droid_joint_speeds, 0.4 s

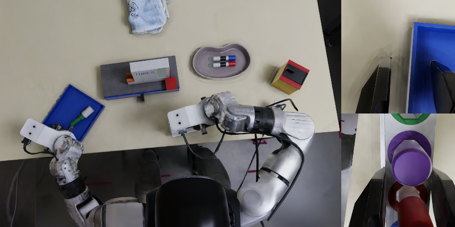R joints -82 -53 67 -29 39 61 53, 215 -44 80, -8 33 -94, 98 21 0, 30. L joints 0 36 31 -12 -80 51 66, 225 383 16, 39 55 -74, 82 -57 1, 30. Camera 114 31 921, 15 -1 -99, -7 -100 0

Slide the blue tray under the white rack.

[0.00, 0.00, 0.00, 0.00, 0.00, 0.00, 0.00, 0.81, -0.02, 0.01, -0.01, 0.05, 0.01, 0.01, -0.02, 1.00]
